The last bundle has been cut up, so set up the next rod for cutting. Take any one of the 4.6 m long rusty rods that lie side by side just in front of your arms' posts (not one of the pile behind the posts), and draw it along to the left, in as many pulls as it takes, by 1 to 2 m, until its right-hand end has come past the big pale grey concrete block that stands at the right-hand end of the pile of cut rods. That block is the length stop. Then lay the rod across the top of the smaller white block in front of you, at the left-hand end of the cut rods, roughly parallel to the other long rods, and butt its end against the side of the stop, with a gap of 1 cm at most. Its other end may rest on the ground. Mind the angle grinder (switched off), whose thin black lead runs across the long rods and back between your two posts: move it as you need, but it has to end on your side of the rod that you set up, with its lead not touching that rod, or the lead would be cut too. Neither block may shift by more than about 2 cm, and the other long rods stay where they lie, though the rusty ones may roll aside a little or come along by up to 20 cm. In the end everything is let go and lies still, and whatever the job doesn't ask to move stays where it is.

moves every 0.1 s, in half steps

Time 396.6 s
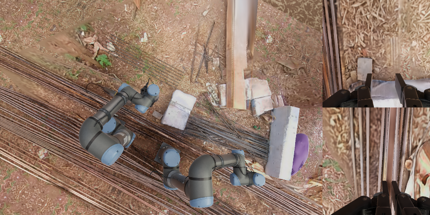C579 R690871190507600496545500589007 L527871328506600497543500590034

R500500529
R499500560
R498496596
R492494625503500501493
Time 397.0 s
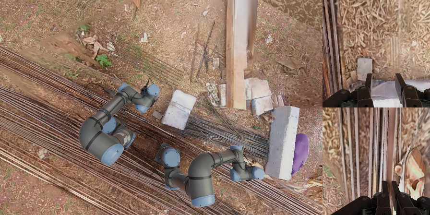C579 R689872202506600496545500589007 L527871328506600497543500590034

R485494653
R473496674
R457496692502498499493
R439496701
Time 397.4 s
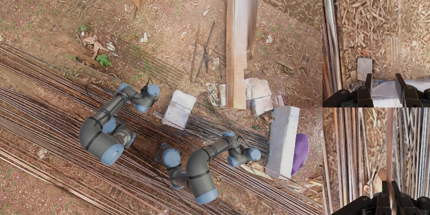C579 R684871233506600498544499590007 L527871328506600497543500590034

R417496706501498502493
R398496707
R377498701
R357500690501498502493
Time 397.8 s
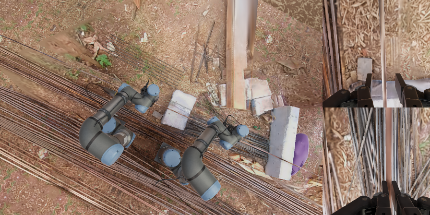C579 R665871270505600498544500590008 L527871328506600497543500590034

R341500676
R328502657
R318504636
R314504611499498498493
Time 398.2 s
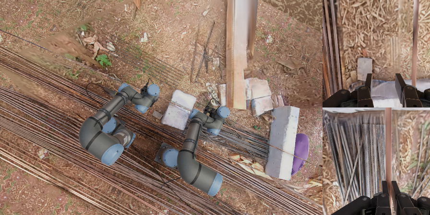C579 R633872297504600498543500590008 L527871328506600497543500590034

R312504590
R318504569
R327506550
R338506531499500498493
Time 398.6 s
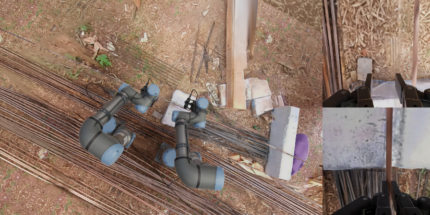C579 R601874309505600497542501591007 L527871328506600497543500590034

R351508517
R366508507499498498493
R385506499
R404504494501498497493
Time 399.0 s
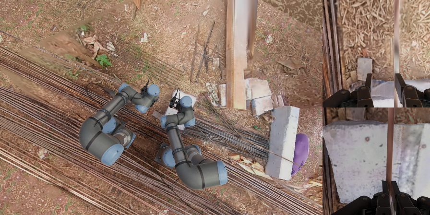C579 R578875310506600496541501591007 L527871328506600497543500590034

R425504491
R446504492
R467502496
R486498498
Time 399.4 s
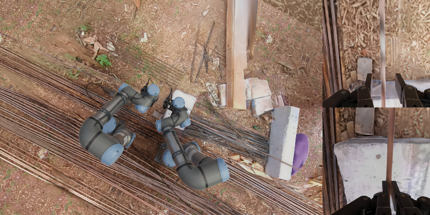C579 R568876309507600497541500591007 L527871328506600497543500590034

hold
hold
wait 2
L501526502500498500500
L501570502500494500500
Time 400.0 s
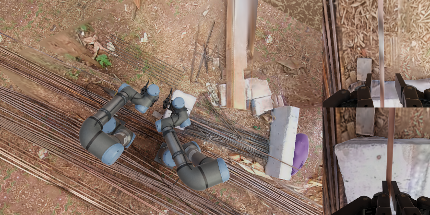C579 R568876309507600497541500591007 L527873328507600497543500590034

L500590500500492500500
L497560499
L499520498
hold
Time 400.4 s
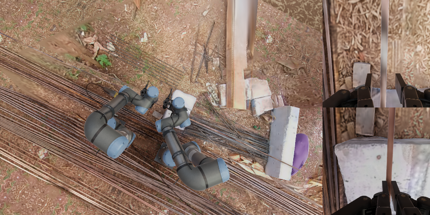C579 R568876309507600497541500591007 L527883328507600497540500592034

hold
hold
L500500500500500500466
L500500500500500500466
L500498500500500500468
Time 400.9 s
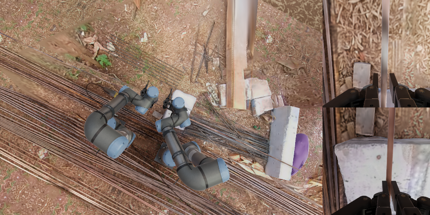C579 R568876309507600497541500591007 L527883328507600497540500592013

L500498500500500500483
L498498501500500500492
L499498503500500500492
R500502500500500500540 L501500502500500500492
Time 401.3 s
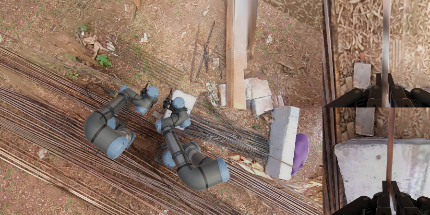C579 R568875309507600497541500591007 L527883328507600497540500592009

R500502500500500500540 L500500500
R500492500500500500540
R499484498499500498540
R500478500500500500540
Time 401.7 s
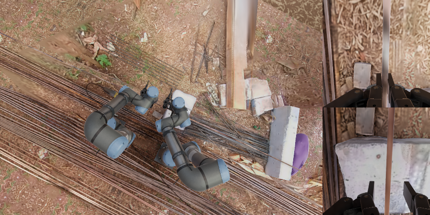C579 R568874309507600497541500591048 L527883328507600497540500592009

R500478500500500500540
R500478500500500500534
R499476498500500500522
R498476501500500500510
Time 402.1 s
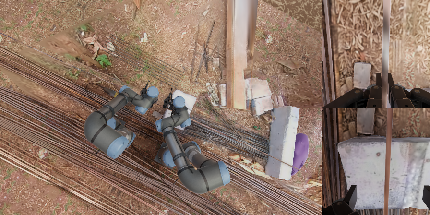C579 R568870309507600497541500591088 L527883328507600497540500592009

R498476501
R498486501
R500494500
hold
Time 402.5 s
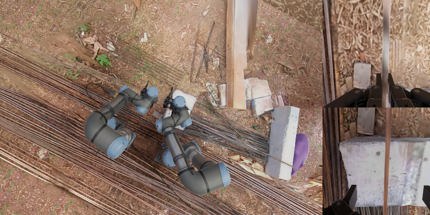C579 R568867309507600497541500591088 L527883328507600497540500592009

hold
R504498503500504500500
R518492516504514498500
R543484535507530497500
R573476552512546497500
R603470565515562495500
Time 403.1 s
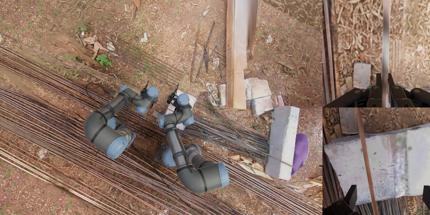C579 R577864316508600501558495581088 L527883328507600497540500592009

R637464571517576494500
R668458572520588491500
R704454564524596491500
R735452545525604488500
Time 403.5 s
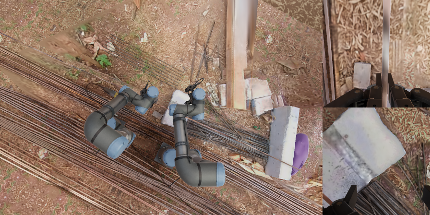C579 R608856328516598507591482537088 L527883328507600497540500592009

R768450521527612487500
R791450490529618486500
R809452453532620483500
R703472456519578489500
